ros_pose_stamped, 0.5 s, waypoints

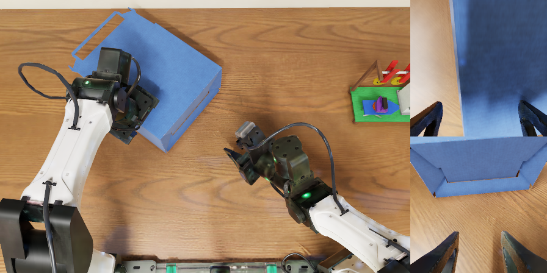R 295 -34 101, 58 64 -51, 73 -69 -3, 40. L 354 184 128, 22 -17 -96, 77 -58 27, 73. Camera 53 36 883, 32 0 -95, 0 -100 0
right_pose: {position: {x: 0.2946, y: -0.0340, z: 0.1014}, orientation: {x: -0.801, y: -0.336, z: -0.450, w: 0.208}}
right_gripper: {position: 0.0405}
left_pose: {position: {x: 0.3541, y: 0.1843, z: 0.1276}, orientation: {x: 0.887, y: 0.442, z: 0.060, w: 0.124}}
left_gripper: {position: 0.0726}

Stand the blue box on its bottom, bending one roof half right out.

right_pose: {position: {x: 0.3055, y: -0.1068, z: 0.1872}, orientation: {x: -0.818, y: -0.251, z: -0.493, w: 0.155}}
right_gripper: {position: 0.0417}
left_pose: {position: {x: 0.3586, y: 0.2292, z: 0.1759}, orientation: {x: 0.872, y: 0.430, z: 0.108, w: 0.208}}
left_gripper: {position: 0.0718}
